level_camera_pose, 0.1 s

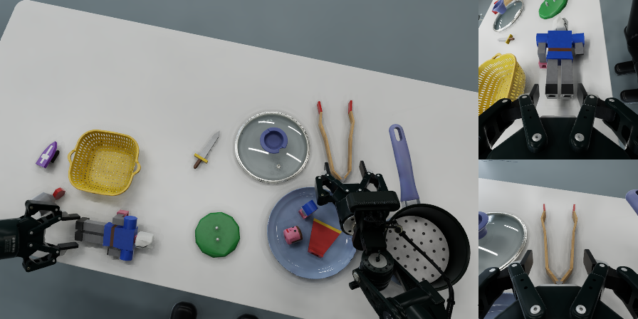R 225 945 260, -3 51 86, 100 -1 4, 73. L -342 948 120, 77 61 19, -13 44 -89, 59. Camera 992, 0 96 28, 100 0 0
R556736315497551586600499504073 L414737280577561519487544411059

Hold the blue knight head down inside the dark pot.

R556736315497551586600499504074 L416739280577561519487544411060
